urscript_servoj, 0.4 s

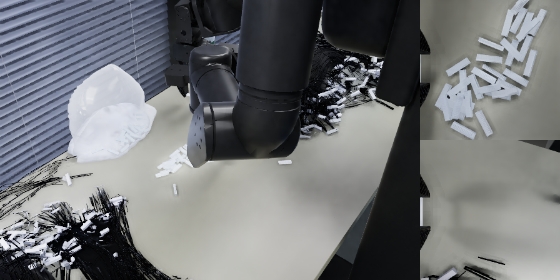R joints -41 -18 65 -66 -139 -23 -71, 453 -109 42, 0 0 -100, -94 -35 -1, 30. L joints 0 13 -38 -98 95 32 86, 233 34 43, 0 1 -100, 33 -94 -1, 29. Camera -246 665 707, 49 -60 -63, -77 -63 0
servoj([-0.7085, -0.3056, 1.1428, -1.1580, -2.4238, -0.4044, -1.2408]) # right
rq_move(183) # right
servoj([-0.0030, 0.2271, -0.6633, -1.7107, 1.6524, 0.5550, 1.5027]) # left
rq_move(184) # left

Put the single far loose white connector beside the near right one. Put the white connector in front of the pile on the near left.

servoj([-0.5532, -0.4546, 1.2127, -1.5770, -2.3088, -0.5552, -1.3208]) # right
rq_move(255) # right
servoj([0.1154, 0.3993, -0.6571, -1.8793, 1.6956, 0.4595, 1.4682]) # left
rq_move(255) # left
